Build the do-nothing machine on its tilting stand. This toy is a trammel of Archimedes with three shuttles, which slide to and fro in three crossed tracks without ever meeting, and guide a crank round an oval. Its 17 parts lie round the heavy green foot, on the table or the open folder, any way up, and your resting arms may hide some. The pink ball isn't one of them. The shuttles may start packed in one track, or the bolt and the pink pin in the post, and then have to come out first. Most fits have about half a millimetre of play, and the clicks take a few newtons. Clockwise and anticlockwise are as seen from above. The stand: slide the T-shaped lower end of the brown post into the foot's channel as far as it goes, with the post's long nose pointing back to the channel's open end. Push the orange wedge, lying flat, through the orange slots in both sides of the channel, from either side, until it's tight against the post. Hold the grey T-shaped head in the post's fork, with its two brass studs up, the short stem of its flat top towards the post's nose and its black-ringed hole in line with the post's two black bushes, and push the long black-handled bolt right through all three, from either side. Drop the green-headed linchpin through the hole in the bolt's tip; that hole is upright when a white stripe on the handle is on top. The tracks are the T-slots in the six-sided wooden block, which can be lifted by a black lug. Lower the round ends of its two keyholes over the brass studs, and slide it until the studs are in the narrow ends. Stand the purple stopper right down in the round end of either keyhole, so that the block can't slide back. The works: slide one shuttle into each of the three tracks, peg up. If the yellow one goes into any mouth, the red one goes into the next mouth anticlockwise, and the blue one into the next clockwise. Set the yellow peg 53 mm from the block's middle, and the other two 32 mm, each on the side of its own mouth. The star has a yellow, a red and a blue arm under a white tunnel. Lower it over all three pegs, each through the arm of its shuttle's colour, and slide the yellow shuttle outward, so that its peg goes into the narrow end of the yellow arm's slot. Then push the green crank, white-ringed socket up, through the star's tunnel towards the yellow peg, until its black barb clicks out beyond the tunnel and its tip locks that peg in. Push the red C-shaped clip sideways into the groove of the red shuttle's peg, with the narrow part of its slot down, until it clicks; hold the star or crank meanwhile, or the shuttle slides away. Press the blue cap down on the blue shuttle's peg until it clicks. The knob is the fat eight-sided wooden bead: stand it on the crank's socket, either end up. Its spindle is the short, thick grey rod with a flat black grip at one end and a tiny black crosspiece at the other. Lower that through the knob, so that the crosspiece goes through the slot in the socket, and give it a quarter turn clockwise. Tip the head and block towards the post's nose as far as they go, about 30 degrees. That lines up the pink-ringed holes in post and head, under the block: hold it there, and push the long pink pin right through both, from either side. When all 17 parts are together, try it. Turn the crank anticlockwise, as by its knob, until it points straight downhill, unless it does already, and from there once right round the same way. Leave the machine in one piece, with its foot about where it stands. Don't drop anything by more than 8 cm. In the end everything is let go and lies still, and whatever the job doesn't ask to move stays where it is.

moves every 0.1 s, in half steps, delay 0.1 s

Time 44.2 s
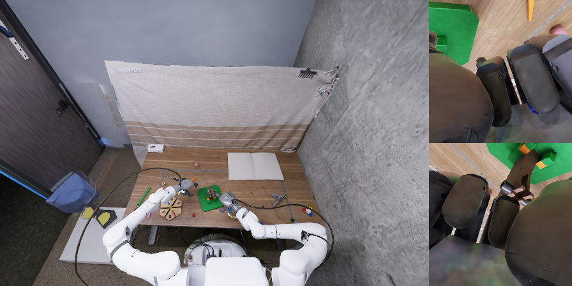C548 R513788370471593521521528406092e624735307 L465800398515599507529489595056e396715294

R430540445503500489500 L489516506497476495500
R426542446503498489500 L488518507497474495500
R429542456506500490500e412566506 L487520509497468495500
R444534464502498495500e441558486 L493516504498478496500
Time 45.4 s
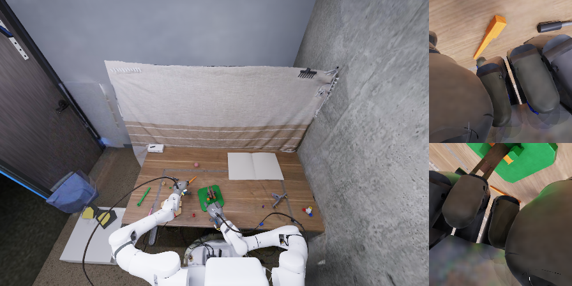C548 R497797360480594526523530408092e606752309 L454810407518597517461492592056e400724296

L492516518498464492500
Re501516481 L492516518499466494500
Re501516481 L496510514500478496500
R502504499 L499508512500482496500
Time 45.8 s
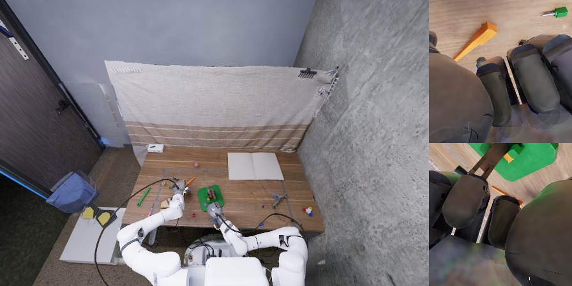C548 R497797360480594526523531408092e606753307 L452813410518596519441495581056e405729301

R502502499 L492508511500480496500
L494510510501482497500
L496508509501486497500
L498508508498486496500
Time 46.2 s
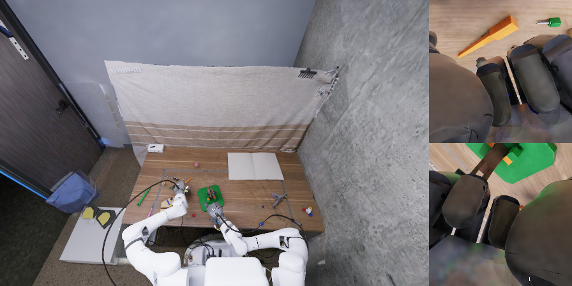C548 R497797360480594526523530408092e606753306 L450815412517596522432496573056e408733303

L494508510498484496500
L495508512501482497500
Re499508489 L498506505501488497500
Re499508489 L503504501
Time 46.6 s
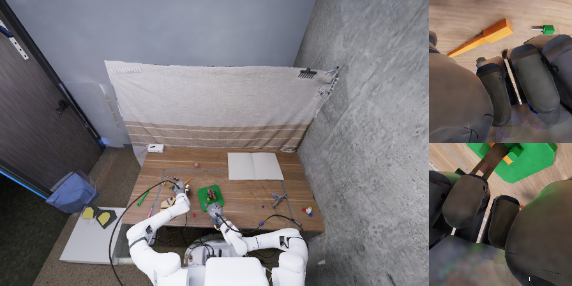C548 R497797360480594526523531408092e606754306 L448816413517596523424497565056e411736304

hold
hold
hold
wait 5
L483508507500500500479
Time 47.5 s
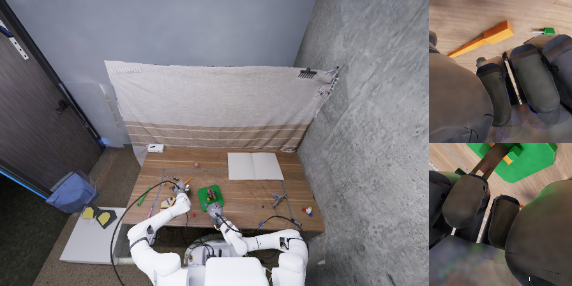C548 R497797360480594526523530408092e606754305 L448816413517596523424498565056e412737305

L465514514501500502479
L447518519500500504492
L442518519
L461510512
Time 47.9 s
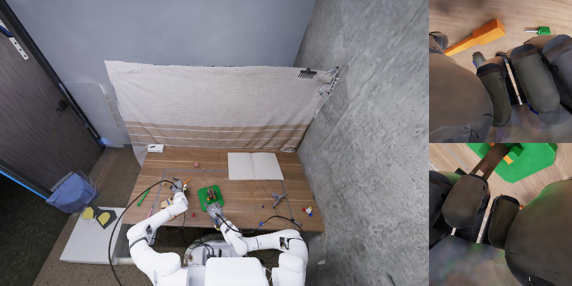C548 R497797360480594526523531408092e606754305 L442819417517596523424497565035e411736304

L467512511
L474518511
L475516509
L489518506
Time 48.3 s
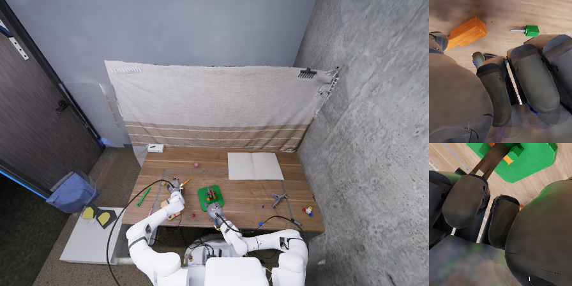C548 R497797360480594526523531408092e606754305 L436822419516596523424497565035e411736305

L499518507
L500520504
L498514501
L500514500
